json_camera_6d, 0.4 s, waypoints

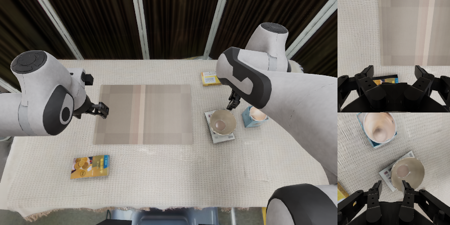R 252 -42 772, -7 55 83, -34 77 -54, 42. L -277 12 692, 1 36 93, 100 0 -1, 85. Camera 842, -1 -35 -94
{"right": {"position": [0.252, -0.042, 0.772], "rotation": [0.938, 0.319, -0.133, -0.339, 0.772, -0.537], "gripper": 0.042}, "left": {"position": [-0.277, 0.012, 0.692], "rotation": [0.002, -0.934, 0.356, 1.000, -0.003, -0.013], "gripper": 0.085}}

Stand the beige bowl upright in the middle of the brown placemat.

{"right": {"position": [0.249, -0.014, 0.819], "rotation": [0.941, 0.313, -0.129, -0.332, 0.777, -0.535], "gripper": 0.032}, "left": {"position": [-0.277, 0.012, 0.692], "rotation": [0.002, -0.934, 0.356, 1.000, -0.003, -0.013], "gripper": 0.085}}
